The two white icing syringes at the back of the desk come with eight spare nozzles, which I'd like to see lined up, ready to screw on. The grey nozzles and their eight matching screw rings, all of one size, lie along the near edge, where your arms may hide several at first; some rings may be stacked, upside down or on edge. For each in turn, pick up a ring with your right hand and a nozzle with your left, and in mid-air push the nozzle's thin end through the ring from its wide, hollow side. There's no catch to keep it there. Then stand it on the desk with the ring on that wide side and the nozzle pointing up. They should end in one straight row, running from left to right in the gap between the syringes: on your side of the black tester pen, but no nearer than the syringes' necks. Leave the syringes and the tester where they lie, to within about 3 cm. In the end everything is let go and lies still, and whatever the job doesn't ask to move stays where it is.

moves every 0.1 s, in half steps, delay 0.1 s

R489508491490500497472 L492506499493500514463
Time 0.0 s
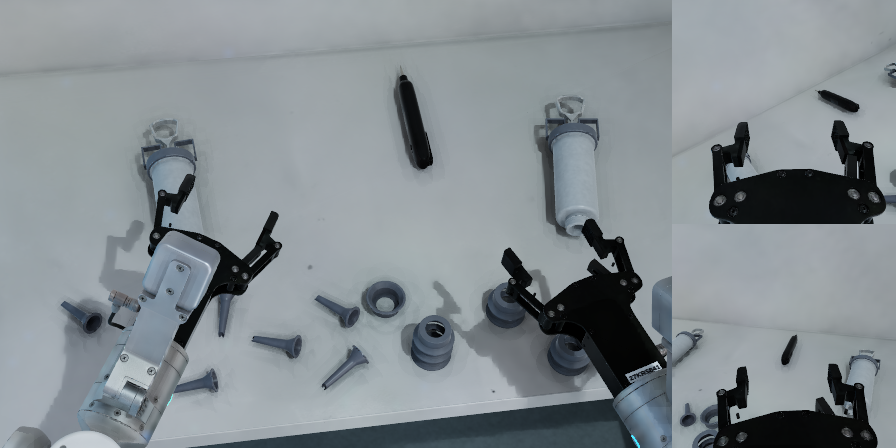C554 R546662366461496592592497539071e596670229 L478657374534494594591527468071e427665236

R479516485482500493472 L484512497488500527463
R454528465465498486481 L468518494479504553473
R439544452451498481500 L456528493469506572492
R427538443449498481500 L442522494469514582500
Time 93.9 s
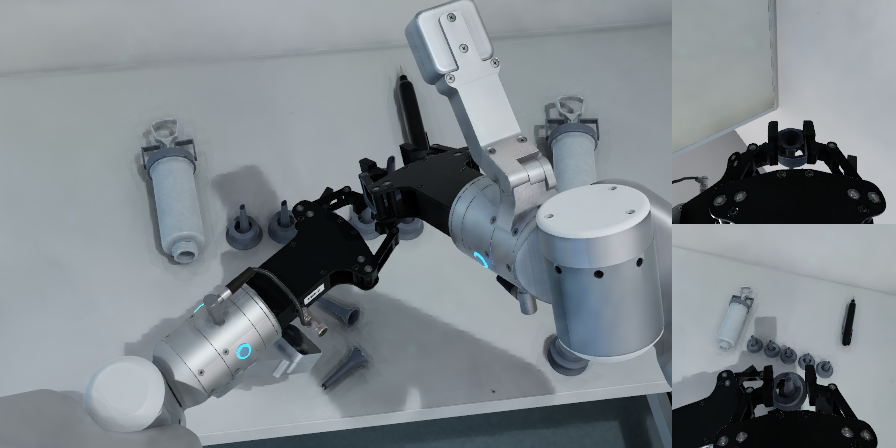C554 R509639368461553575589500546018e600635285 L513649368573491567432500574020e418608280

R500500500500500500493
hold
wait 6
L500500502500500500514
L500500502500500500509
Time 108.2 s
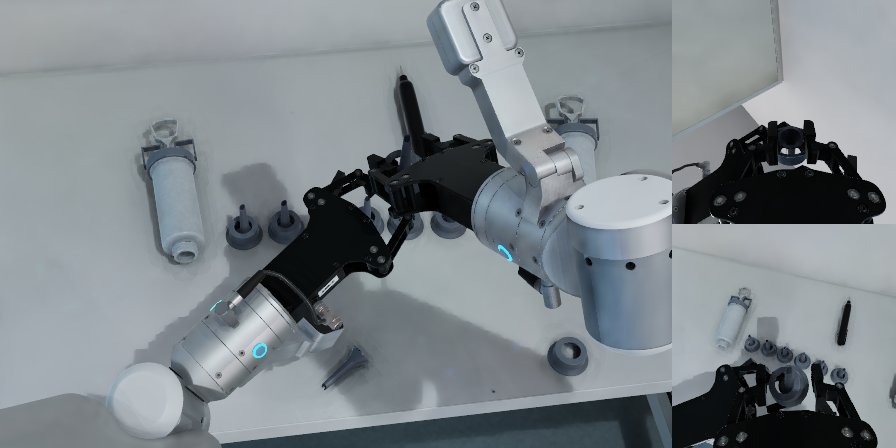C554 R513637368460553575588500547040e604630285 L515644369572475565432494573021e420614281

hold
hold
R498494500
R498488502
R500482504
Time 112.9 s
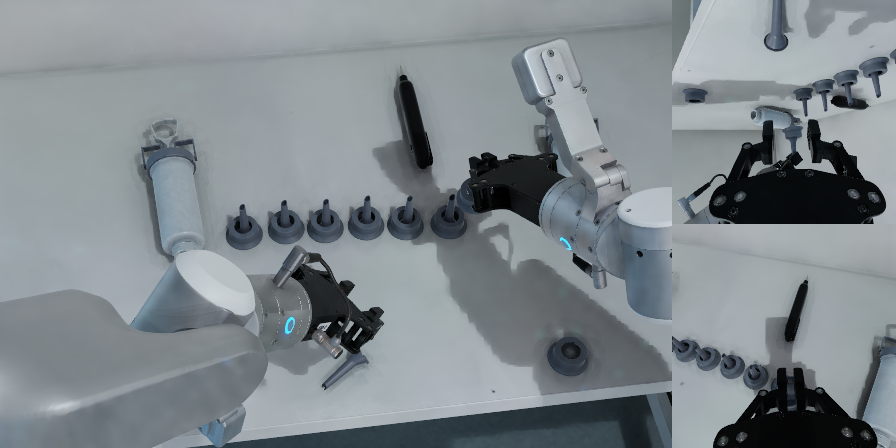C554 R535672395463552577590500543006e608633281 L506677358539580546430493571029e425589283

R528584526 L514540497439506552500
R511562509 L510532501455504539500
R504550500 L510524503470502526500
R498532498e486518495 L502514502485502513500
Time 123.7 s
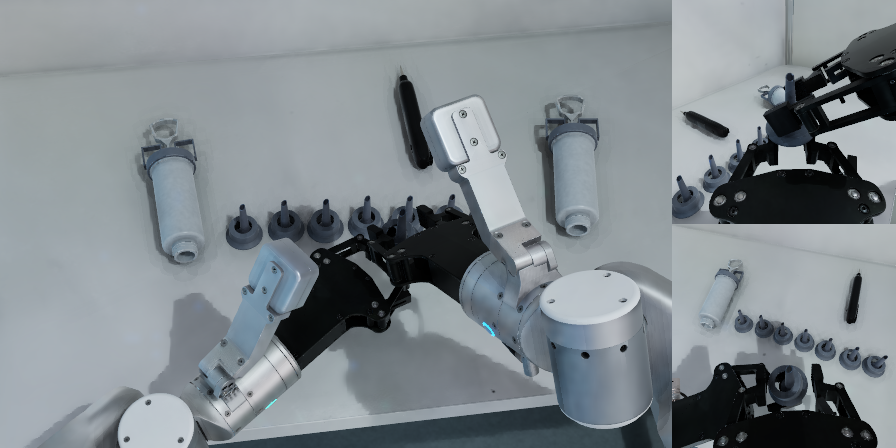C554 R513659368460553575589501546040e605642277 L516666368573491568568500427020e425653259

hold
R500494502
R498488504
R498482506
R496478508
R498486506
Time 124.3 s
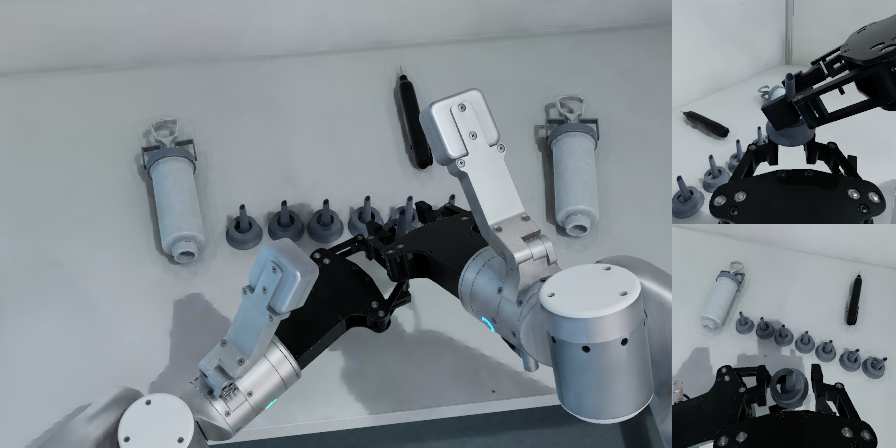C554 R513657368460553575589501546040e604641278 L516666368573491568568500427020e425653259

R500492504
R502496502
R500496502
R500496502
R500496502
hold
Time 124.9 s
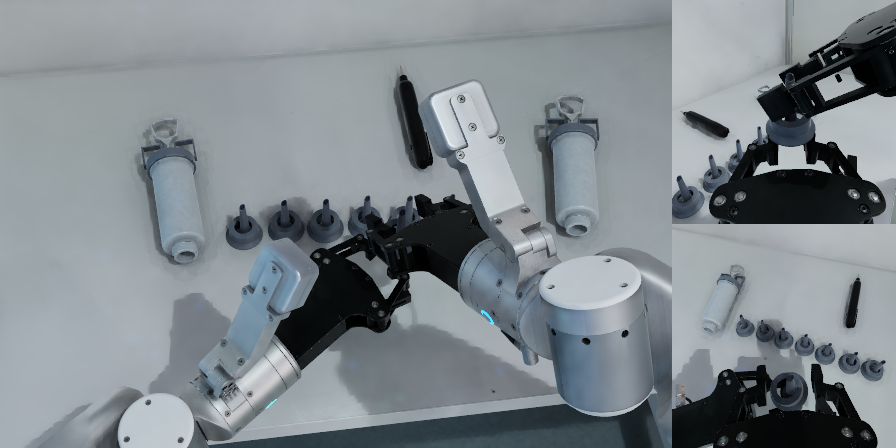C554 R513657368460553575589501546040e604641278 L516666368573491568568500427020e425653259

hold
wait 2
R500500500500498498461
R500500500500498498461
R500500500500500500473
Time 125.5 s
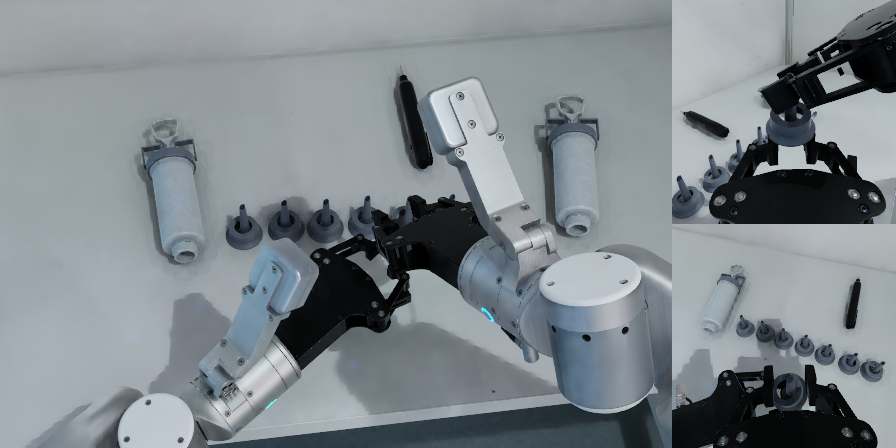C554 R512656369460553575588500547008e604641278 L516666368573491568568500427020e425653259

R502502500500500500493
hold
hold
hold
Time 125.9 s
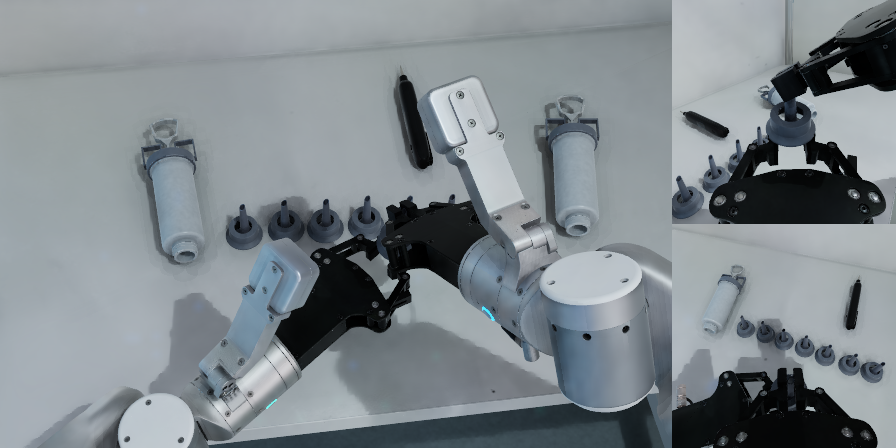C554 R512656369460553575588500547005e604641279 L516666368573491568568500427020e425653259

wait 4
L500500500500500500514
L500500500500500500509
L500500500500500500506
hold
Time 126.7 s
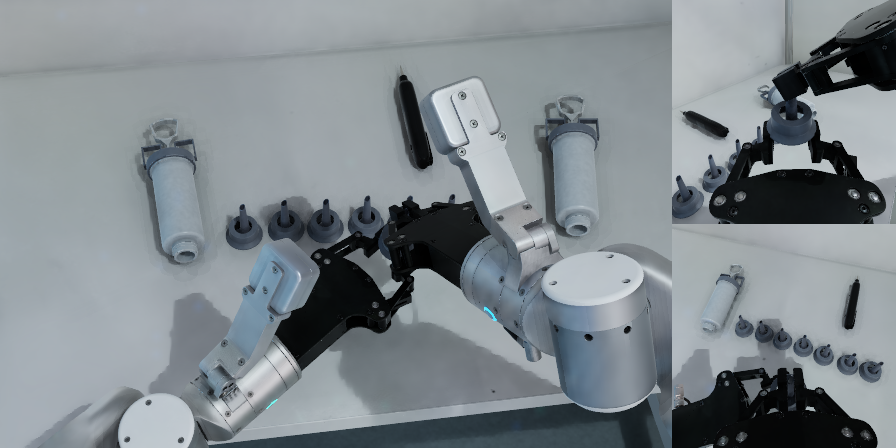C554 R513656369460553575588500547005e604641278 L516667368573491568568500427028e425653259

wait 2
L500504500
R498498500 L500508500
R502496502 L498520498
R506494506 L496532494
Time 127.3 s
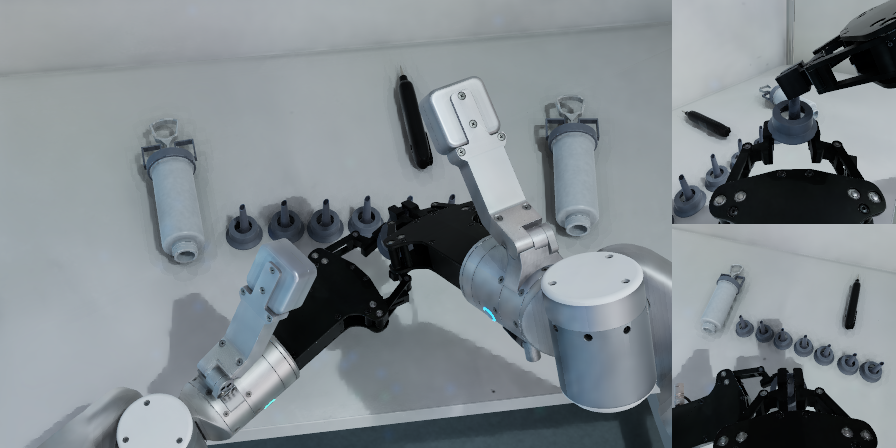C554 R513656369460553575588500547005e605640278 L515667369573490568568501427028e425653258

R530506526 L475536476
R555516546502504500496 L456534461
R584536569502508500496 L423520449
R591550576 L399506442
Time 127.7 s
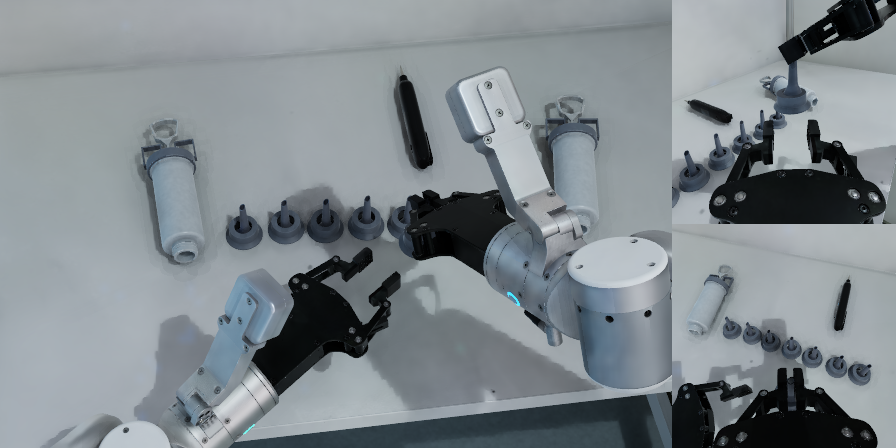C554 R519659374460552575588501547005e607639278 L509671364573490567568501427028e421653254

R605556583502506498496 L381500444
R605554583502508498496 L383498447
R595560578502506500496 L410500462
R592564574 L440502472
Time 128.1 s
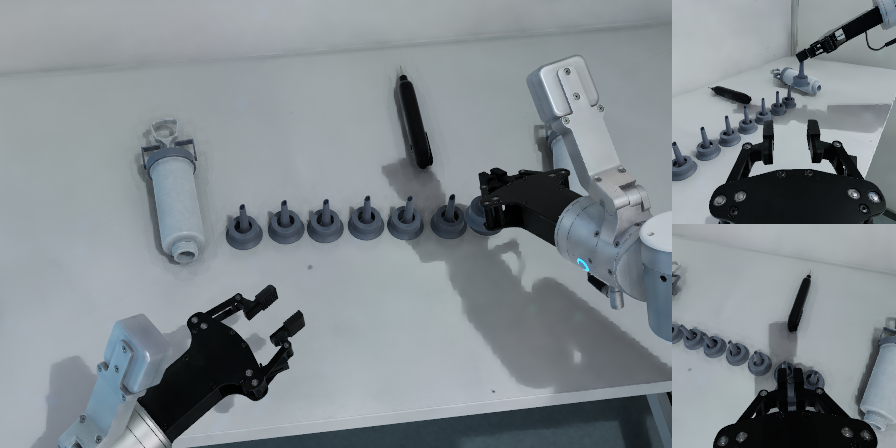C554 R537670390462551577590500544005e611636277 L487670354573490568568501427028e407647243

R569570552500504498496 L475502484
R544568535e478518505 L490504493
R515556515e478522501 L502504496
R508548504 L502504496
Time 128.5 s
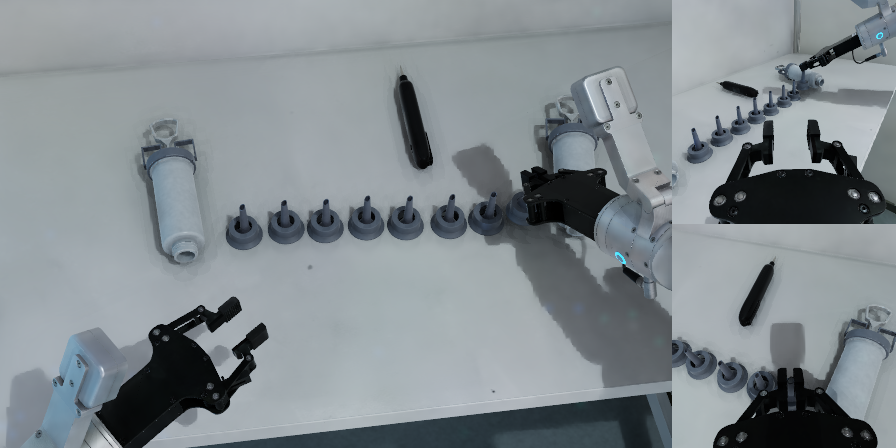C554 R549683399463551578590499543005e609637278 L482670351573491568568501427028e404645240

R502528500 L502504498
R502520498 L500502498
R502508500
hold
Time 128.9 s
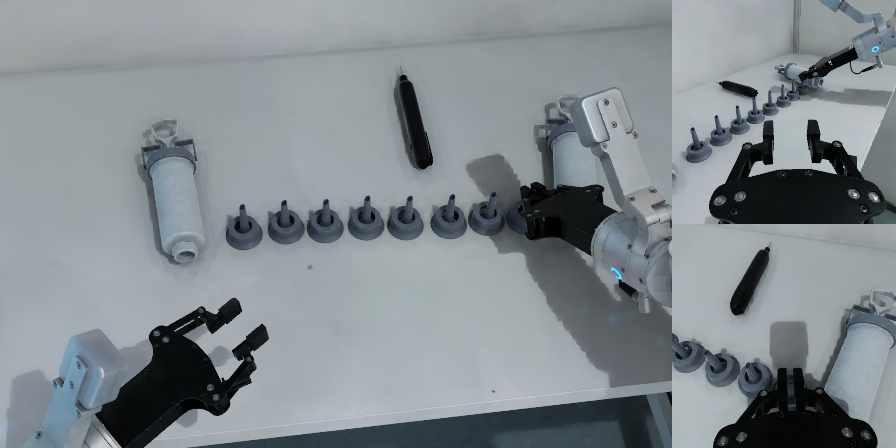C554 R550689400464551578591500542005e607639277 L482670351573491568568500427028e404645239

hold
hold
R500500500500502500520
R500498498500502500520
R505486484500500502516
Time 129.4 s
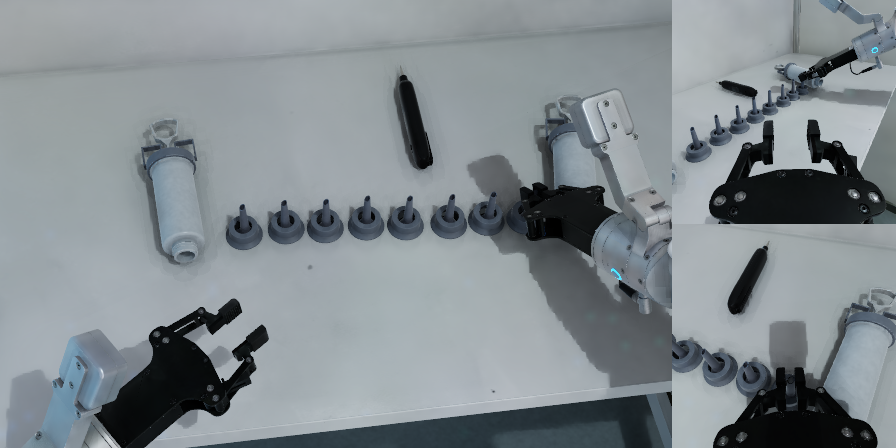C554 R550689400464551578591500542014e608639277 L482670351573491568568500427028e404645239

R514472473
R533450452
R538432434
R547422427
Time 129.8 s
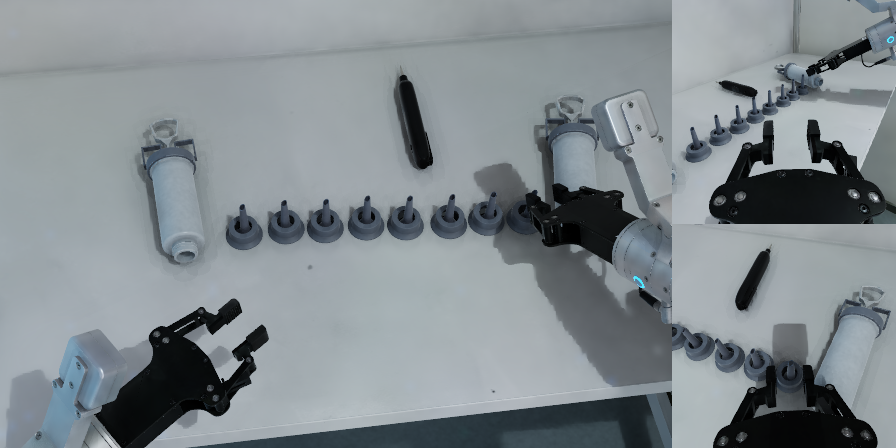C554 R554682392464551578591501542024e615638272 L482670351573491568568500427028e404645239

R547420423
R536440440
R525458459
R509482479
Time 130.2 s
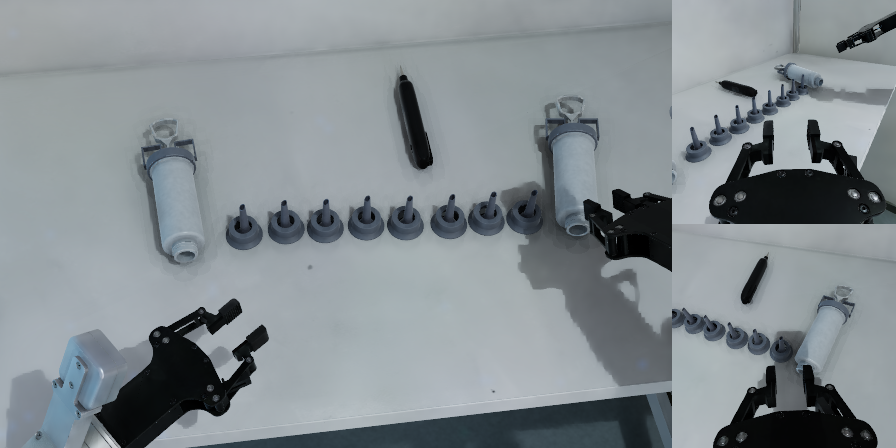C554 R562668380464551578591501542024e628632261 L482670351573491568568500427028e404645239

R506492494
hold
hold
hold
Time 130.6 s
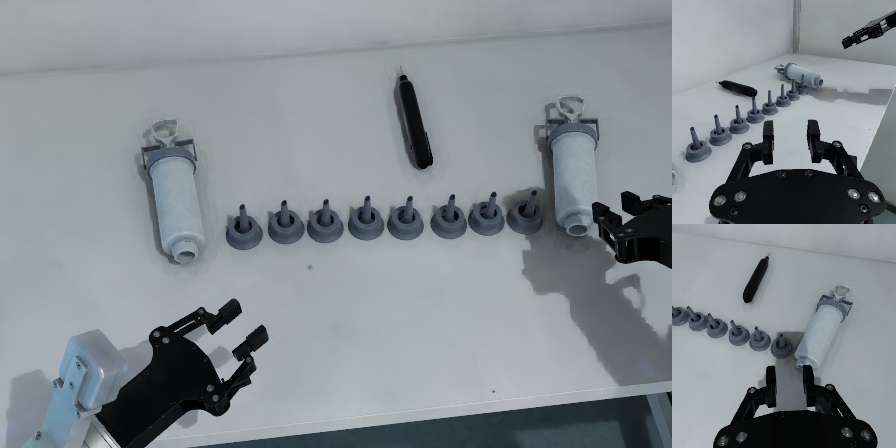C554 R563666378463551578591500542024e630631260 L482670351573491568568500427028e404645239

hold
hold
hold
hold
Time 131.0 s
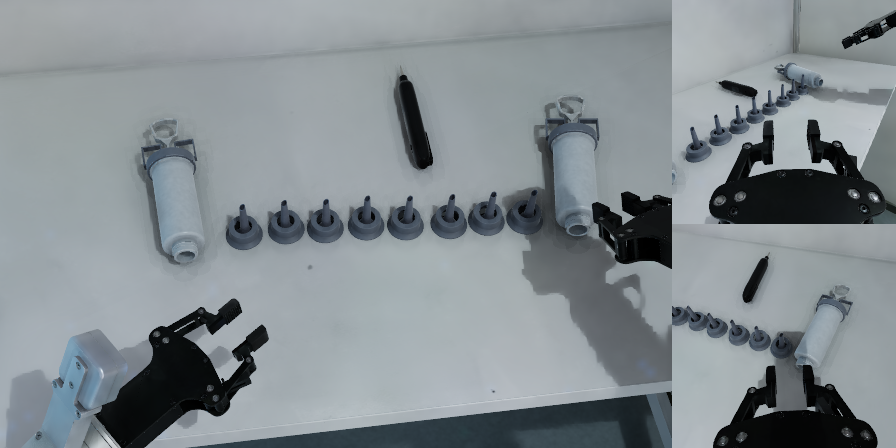C554 R563666378464551578591500542024e630631260 L482670351573491568568500427028e404645239

hold
hold
hold
hold
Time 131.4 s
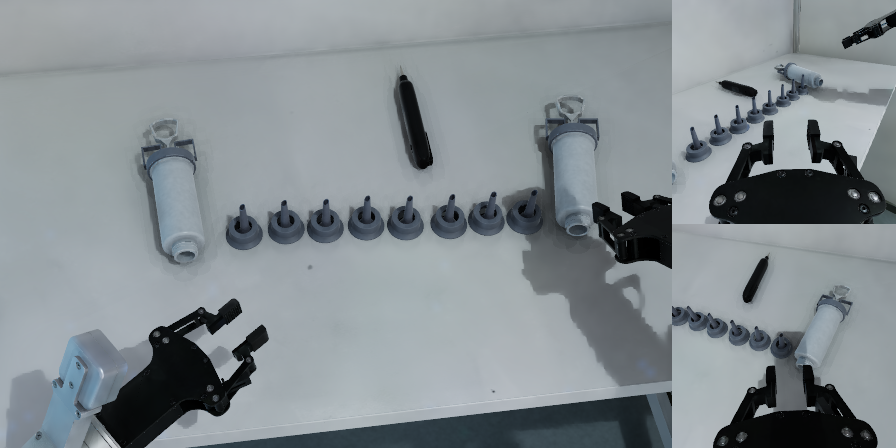C554 R563666378464551578591500542024e630631260 L482670351573491568568500427028e404645239

hold
hold
hold
hold
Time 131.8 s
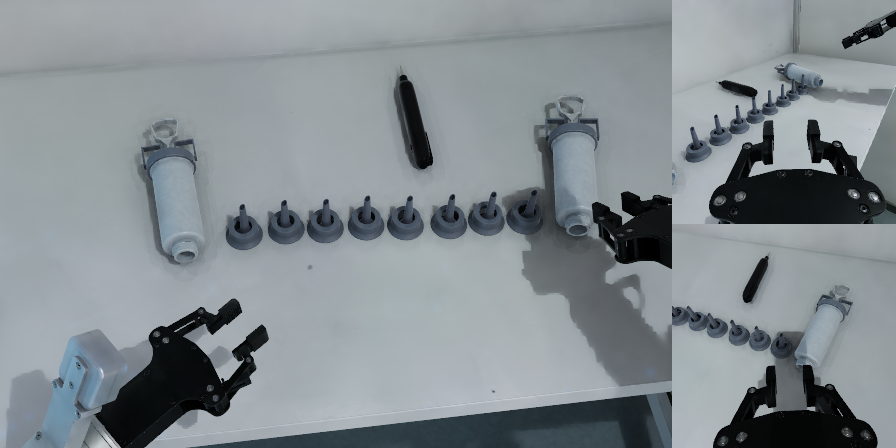C554 R563666378464551578591500542024e630631260 L482670351573491568568500427028e404645239

done
